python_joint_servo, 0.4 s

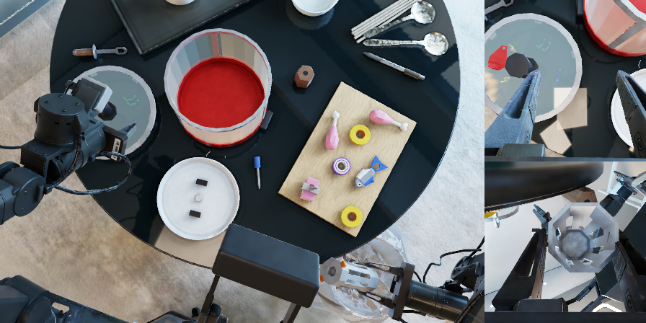R joints -17 146 -74 82 73 -10, 238 -256 14, -4 99 -13, -100 -5 -7, 50. L joints -7 66 -40 -6 3 1, 352 298 202, 64 -6 -76, -9 -100 0, 64. Camera 239 19 960, 15 6 -99, 34 -94 0
right.servo_j([-0.300, 2.543, -1.291, 1.430, 1.273, -0.174])
right.gripper.move(0.050)
left.servo_j([-0.130, 1.156, -0.698, -0.111, 0.055, 0.014])
left.gripper.move(0.064)

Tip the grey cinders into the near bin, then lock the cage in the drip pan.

right.servo_j([-0.294, 2.590, -1.328, 1.479, 1.255, -0.179])
right.gripper.move(0.024)
left.gripper.move(0.065)
